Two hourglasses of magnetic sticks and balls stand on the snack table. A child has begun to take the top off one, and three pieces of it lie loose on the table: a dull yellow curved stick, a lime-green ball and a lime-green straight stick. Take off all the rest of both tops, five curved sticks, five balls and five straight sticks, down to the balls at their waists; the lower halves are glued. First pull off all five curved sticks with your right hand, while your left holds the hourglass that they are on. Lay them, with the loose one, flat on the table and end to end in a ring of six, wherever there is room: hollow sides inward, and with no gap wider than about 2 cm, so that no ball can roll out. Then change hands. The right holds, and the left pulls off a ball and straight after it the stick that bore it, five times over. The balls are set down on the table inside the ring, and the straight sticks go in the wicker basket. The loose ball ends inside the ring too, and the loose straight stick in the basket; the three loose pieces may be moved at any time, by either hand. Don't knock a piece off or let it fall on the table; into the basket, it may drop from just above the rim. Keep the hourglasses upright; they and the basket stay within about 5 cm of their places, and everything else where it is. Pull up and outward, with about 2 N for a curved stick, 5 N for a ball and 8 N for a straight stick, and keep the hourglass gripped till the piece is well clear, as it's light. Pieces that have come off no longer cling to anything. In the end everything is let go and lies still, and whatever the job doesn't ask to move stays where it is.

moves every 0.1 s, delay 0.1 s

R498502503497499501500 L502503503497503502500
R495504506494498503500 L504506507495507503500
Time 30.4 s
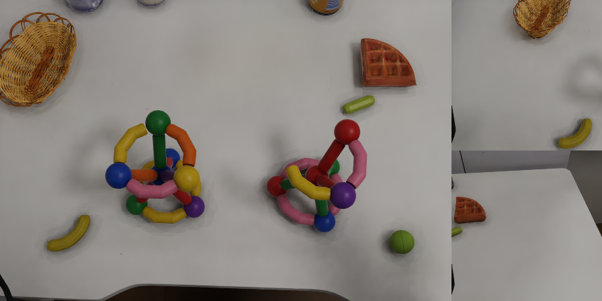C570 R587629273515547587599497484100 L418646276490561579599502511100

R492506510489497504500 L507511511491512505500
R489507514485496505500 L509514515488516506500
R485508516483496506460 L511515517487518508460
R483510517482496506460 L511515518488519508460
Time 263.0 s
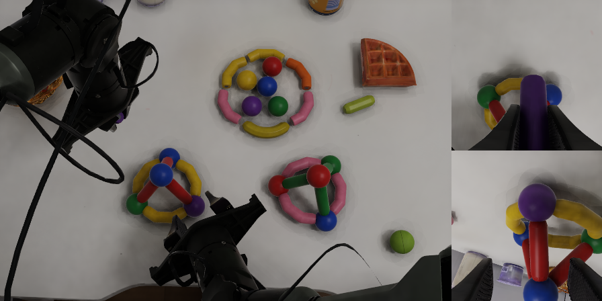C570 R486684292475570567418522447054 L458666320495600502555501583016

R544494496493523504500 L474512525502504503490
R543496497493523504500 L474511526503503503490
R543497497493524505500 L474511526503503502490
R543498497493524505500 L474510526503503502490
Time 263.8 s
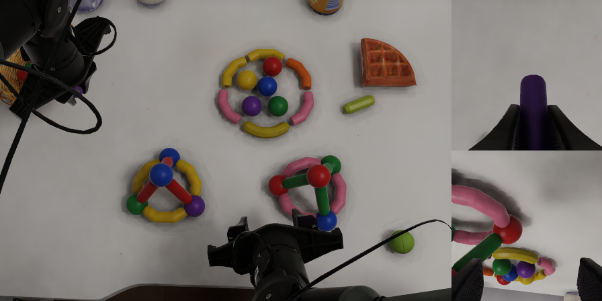C570 R512683289500580560401508489061 L442671332492600504558502582016

R541500497494525504500 L473509526503503503490
R541500496495525503500 L473509527503504502490
R540501496495525503500 L472509527503504502490
R539501496495525503500 L472509526503504502490
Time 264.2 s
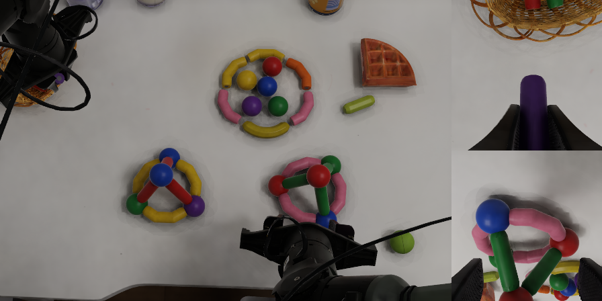C570 R524684287512584553401504515061 L434673338491599505559501581016

R539502497495526503500 L472509526503503502490
R538502497495526503500 L472510526503503502490
R537502497496526502500 L472510526503503503490
R536502496496525502500 L473512525502503503490
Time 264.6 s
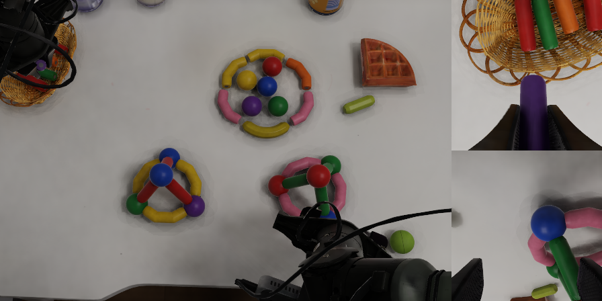C570 R536685286522588543409503541061 L426676345490599507560500580016

R536502495496525502500 L474514524502503503490
R525501496498517501500 L481511518502503502490
R522501496498516500500 L485513515502503502490
R521501497498515500500 L488514513502502502490
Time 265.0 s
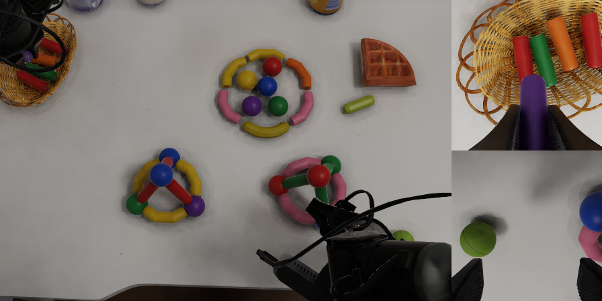C570 R545686285529590533421503561061 L420679350489599508561501579016

R522501496498516500500 L489515513503502501490
R516500497499512500500 L491512511502502501490
R514500497499510500500 L493512509502502501490
R513499497499509500500 L495512507
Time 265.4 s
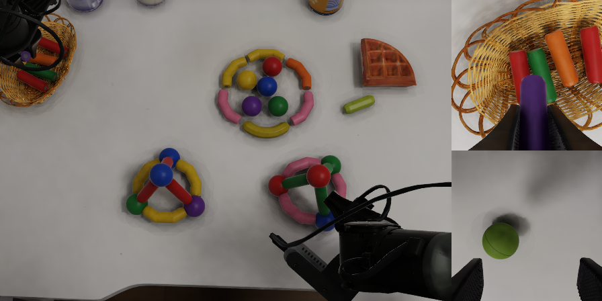C570 R550687284533591527430504571061 L418682352489599509561500579016

R513499496499509500500 L496513507
R513499496499509500500 L496514505
R513500496499509500500 L496515504
R513500496499509500500 L495515503
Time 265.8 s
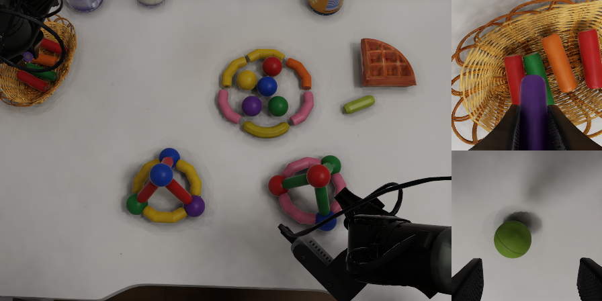C570 R553687284534591523436505577061 L418685353489599510562499579016

R510499497500507500500 L495513503
R506499498500505500500 L495510503
R504498498 L495507503
R503498498 L495506503
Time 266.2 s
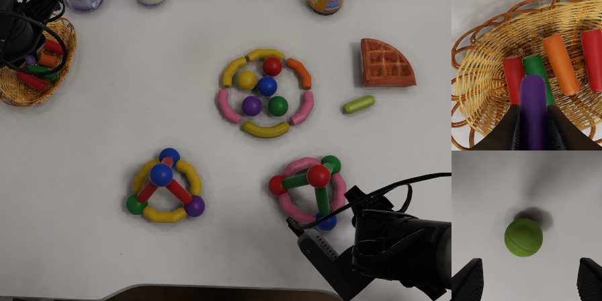C570 R555688283535591520441505580061 L418687353489599510562499578016

R503498499 L495506503
R503498499 L496505502
R503499499 L498503501
R502499499
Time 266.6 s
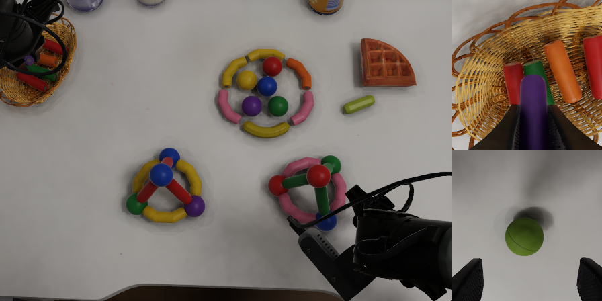C570 R555688283535592520442505581061 L417688354489599510562499578016

hold
hold
hold
hold
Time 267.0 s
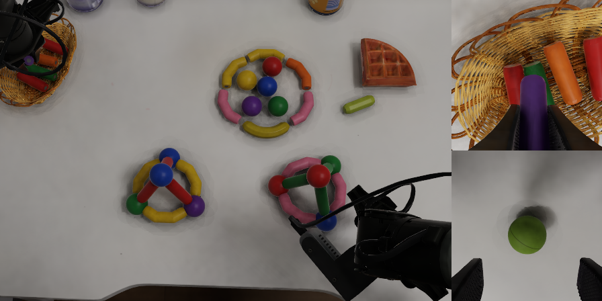C570 R556687283536591520442505581061 L417688354488599510562499578016

L501500500500500500517
L500500500500500500517
L500500500500500500512
hold
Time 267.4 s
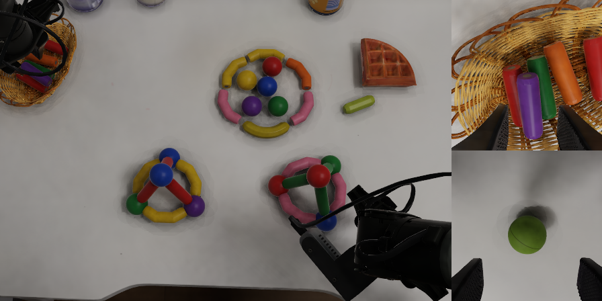C570 R556687283536591520442505581061 L417688354488599510562499578031

hold
hold
L500492499
L500483499
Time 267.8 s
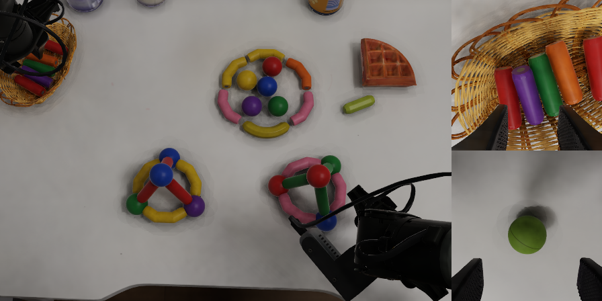C570 R556687283536591520442505581061 L417688354488599510562499578031

L505476499500502500500
L511469500501504500500
L523471501503510499500
L535476501505515499500
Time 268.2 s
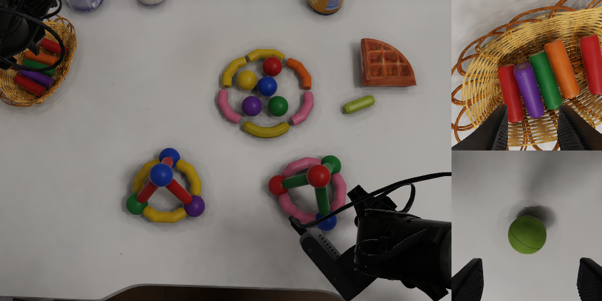C570 R556687283536591520442505581061 L417684354488599510564500576031

L544483501505518498513
L548488501505519498513
L549492502506519497507
L548493502507520497500
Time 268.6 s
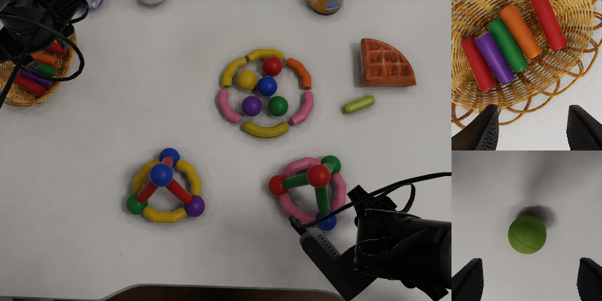C570 R556687283536591520442505581061 L429680353491598515578498562044

L548494502507520497500
L548495502507520497500
L548495502507520497500
L548495502508519497500
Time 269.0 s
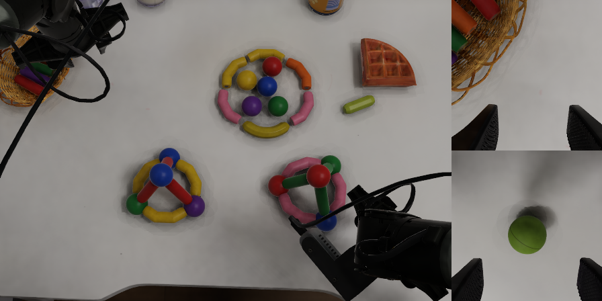C570 R556687283536591520442505581061 L444681353497597522590493543044

L548495502508519497500
L548495502508519497500
L549495502507520498500
L549497502507520498500
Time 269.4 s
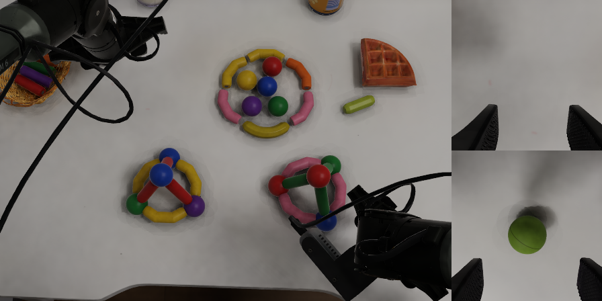C570 R556687283536591520442505581061 L458681353504596529597489521044

L548499502507519498500
L549500503507519498500
L549499504507519497500
L549499504507519497500
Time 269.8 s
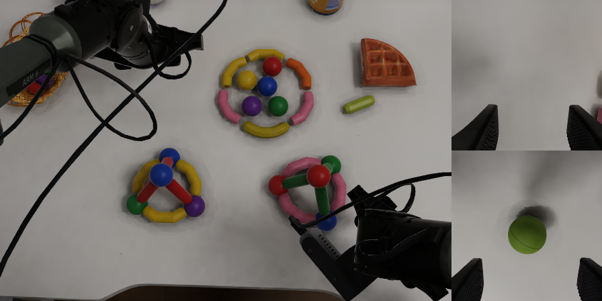C570 R556687283536591520442505581061 L472682353512594533599488498044

L550499504507519498500
L550499503508519498500
L550499502508519498500
L550499501507518498500
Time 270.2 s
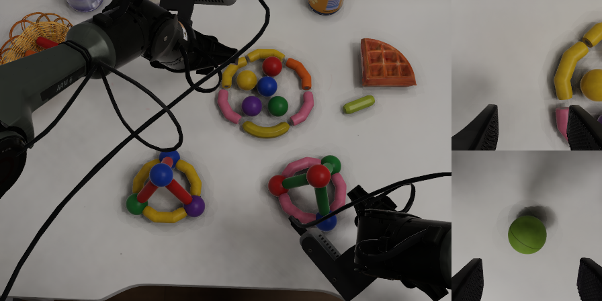C570 R556687283536591520442505581061 L486684353520591535596488476044

L549499501507518498500
L549498500507518498500
L549499499507519498500
L550499498507519498500
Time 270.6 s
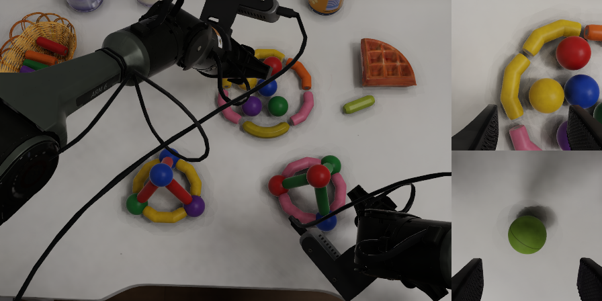C570 R556687283536591520442505581061 L500686352528589536589490455044

L550499496507519498500
L549499494508519498500
L549498492508519498500
L549498491507519498500
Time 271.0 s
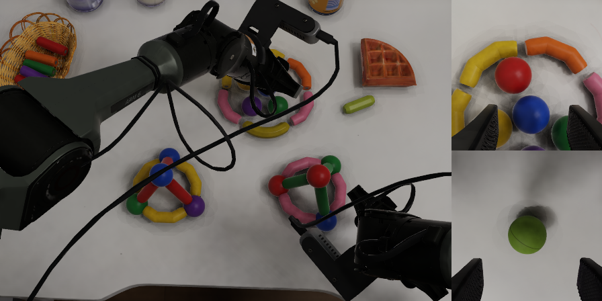C570 R556687283536591520442505581061 L514688350536587535577494436044

L548498490507519497500
L548498488507519497500
L534497491505513498500
L531496491505511498500
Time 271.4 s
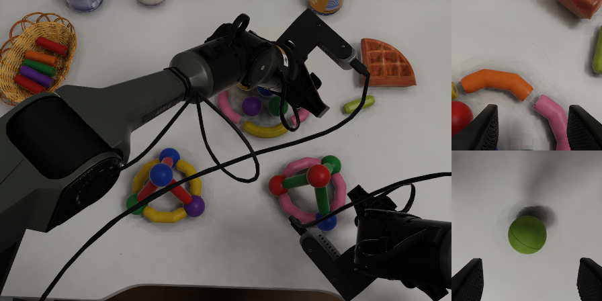C570 R556687283536591520442505581061 L527690347543584532561498421044

L529495491504510497500
L530495491504511497500
L523494493503508497500
L520494493503507497500
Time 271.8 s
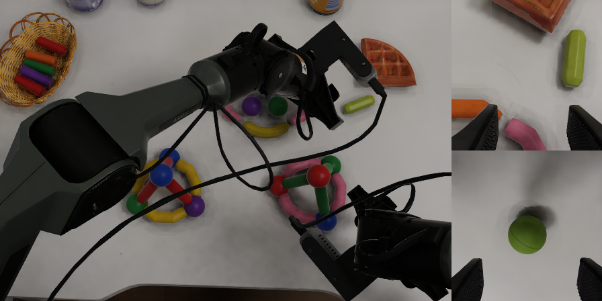C570 R556687283536591520442505581061 L535691344547583530551502414044

L518494493502506498500
L519494493502506498500
L518494493502505497500
L516494493501505498500
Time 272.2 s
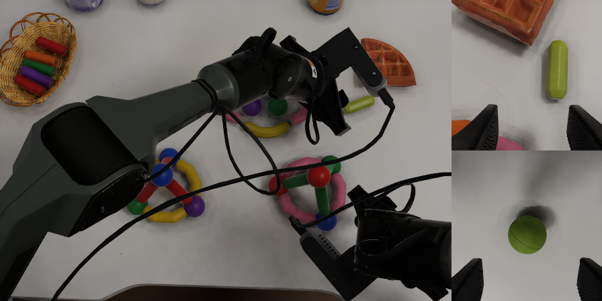C570 R556687283536591520442505581061 L539691343550582529545504411044

L514495493501504498500
L514494494501504498500
L514495493501504498500
L512495494500503498500
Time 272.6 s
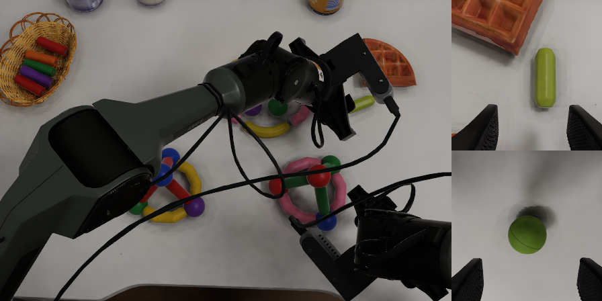C570 R556687283536591520442505581061 L541691341551581528541506409044

L509494495
L507494496
L506494497
L505494497
